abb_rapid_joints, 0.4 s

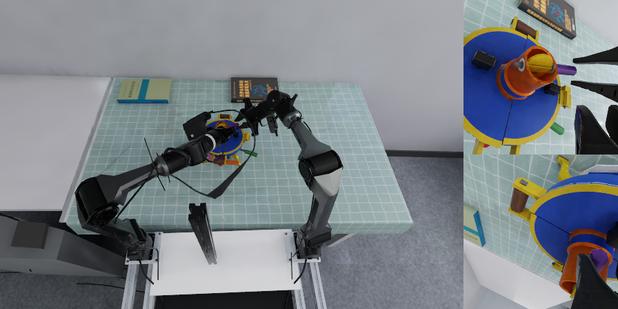R joints 18 109 -98 31 61 80, 408 -54 216, 18 57 -80, -90 -23 -37, 24. L joints -57 85 -70 44 35 -99, 323 6 272, 73 -37 -58, 4 -82 57, 18. Camera -194 -8 968, 52 -2 -85, -1 -100 2
T_ROB_R: MoveAbsJ [18.4,109.3,-97.6,31.3,61.3,80.2], vmax, fine, tool0;
T_ROB_R: g_MoveTo 24.2;
T_ROB_L: MoveAbsJ [-56.7,84.7,-70.0,43.7,35.2,-98.6], vmax, fine, tool0;
T_ROB_L: g_MoveTo 17.5;

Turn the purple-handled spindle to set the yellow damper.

T_ROB_R: MoveAbsJ [17.4,107.3,-98.1,31.2,63.3,80.2], vmax, fine, tool0;
T_ROB_R: g_MoveTo 24.9;
T_ROB_L: g_MoveTo 16.7;
